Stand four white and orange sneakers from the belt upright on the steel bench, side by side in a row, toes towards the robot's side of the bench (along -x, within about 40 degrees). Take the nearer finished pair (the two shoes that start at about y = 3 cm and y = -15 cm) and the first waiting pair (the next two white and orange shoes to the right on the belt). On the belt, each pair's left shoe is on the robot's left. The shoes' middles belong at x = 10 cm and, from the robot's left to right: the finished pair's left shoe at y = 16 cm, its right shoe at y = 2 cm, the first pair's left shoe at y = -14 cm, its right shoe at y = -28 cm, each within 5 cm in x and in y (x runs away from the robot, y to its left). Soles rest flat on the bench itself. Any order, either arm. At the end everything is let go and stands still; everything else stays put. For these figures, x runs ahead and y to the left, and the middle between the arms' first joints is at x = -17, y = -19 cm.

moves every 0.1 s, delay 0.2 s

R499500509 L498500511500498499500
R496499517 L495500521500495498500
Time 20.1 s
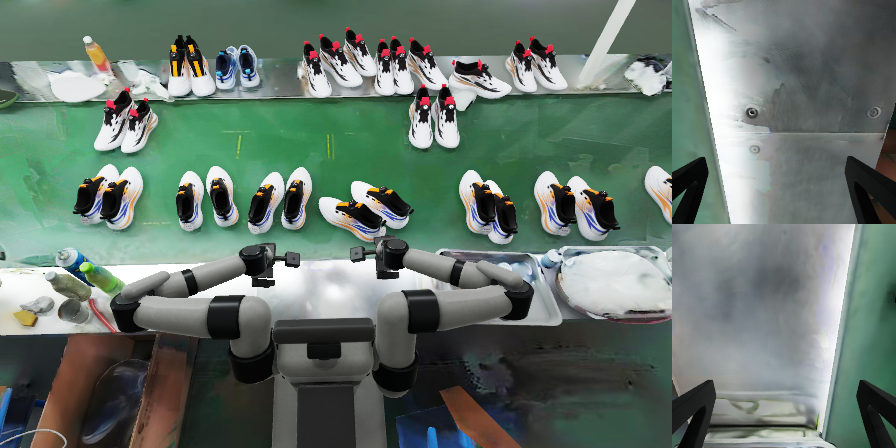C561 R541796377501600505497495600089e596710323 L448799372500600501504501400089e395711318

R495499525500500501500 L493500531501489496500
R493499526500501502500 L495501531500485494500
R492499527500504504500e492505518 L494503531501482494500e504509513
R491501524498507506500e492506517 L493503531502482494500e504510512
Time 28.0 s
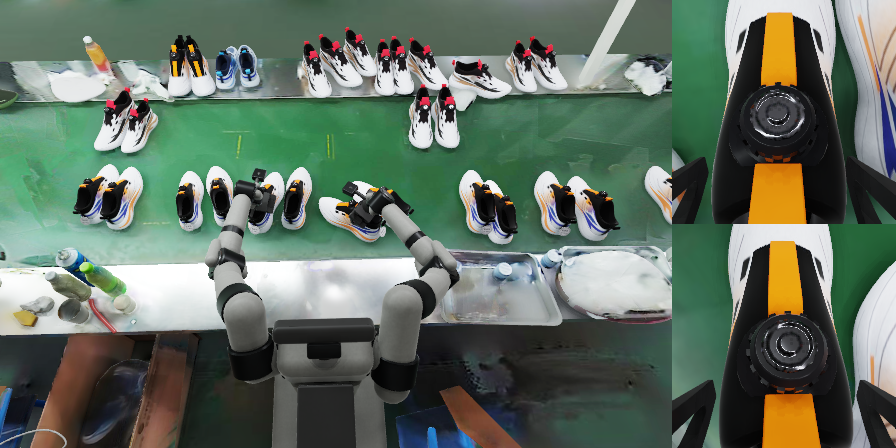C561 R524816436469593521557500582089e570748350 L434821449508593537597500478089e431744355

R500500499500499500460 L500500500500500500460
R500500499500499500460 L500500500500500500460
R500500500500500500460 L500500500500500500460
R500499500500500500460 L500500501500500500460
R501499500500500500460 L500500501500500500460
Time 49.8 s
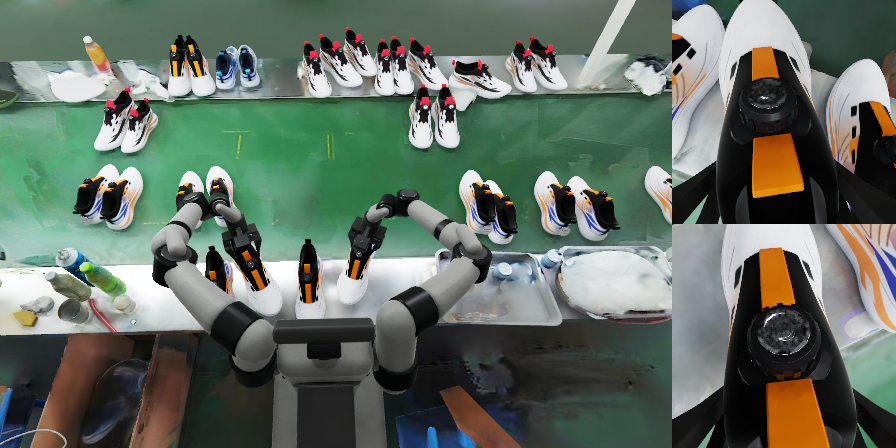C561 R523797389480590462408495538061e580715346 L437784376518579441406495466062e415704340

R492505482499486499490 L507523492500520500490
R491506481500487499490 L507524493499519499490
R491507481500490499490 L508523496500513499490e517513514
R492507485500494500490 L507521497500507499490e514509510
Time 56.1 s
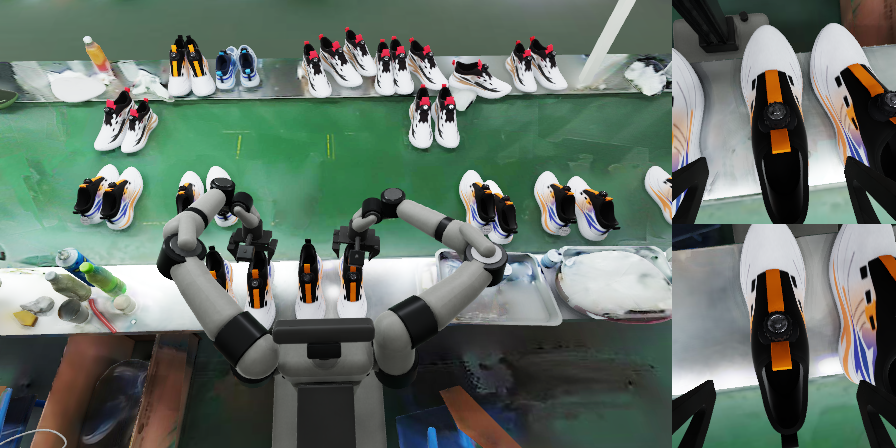C561 R516778375493595470401495509089e582701339 L441778372493587451400496508088e421693339

hold
hold
hold
hold
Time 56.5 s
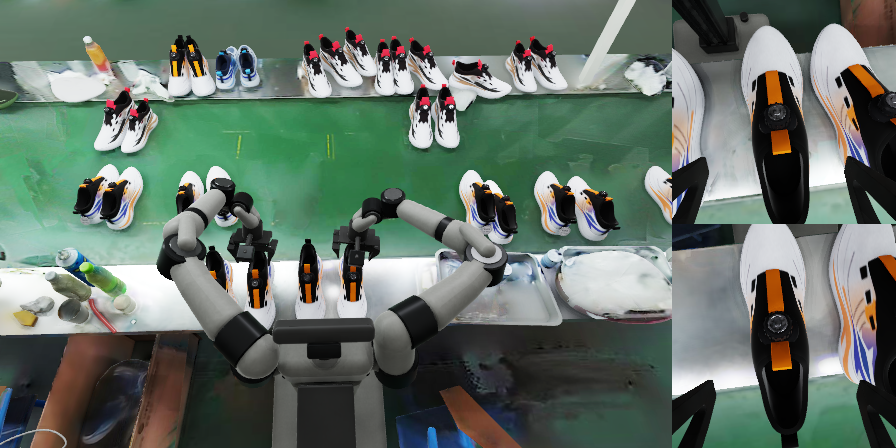C561 R516778375493595470401495509089e582701339 L441778371493587451400496508088e421693339

hold
hold
hold
hold
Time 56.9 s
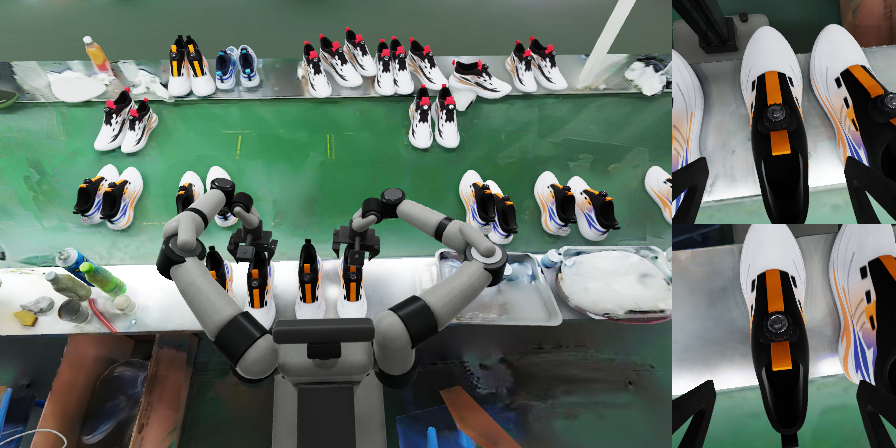C561 R516778375493595470401495509089e582701339 L441779371492587451400496508088e421693339

done
